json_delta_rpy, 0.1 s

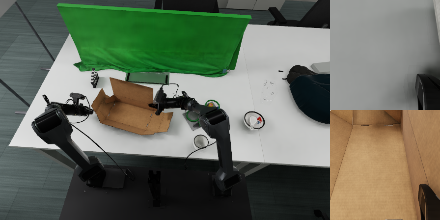R 399 80 64, 18 83 -52, 97 -22 -1, 3. L 340 424 42, 46 -35 -81, -25 -93 26, 0. Camera -167 -20 934, 52 2 -85, 7 -100 2

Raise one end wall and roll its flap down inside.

{"right": {"grip": 0.00}, "left": {"position": {"x": -3.3, "y": 2.3, "z": -0.3}, "rotation": {"roll": 2.2, "pitch": 0.8, "yaw": -2.3}}}
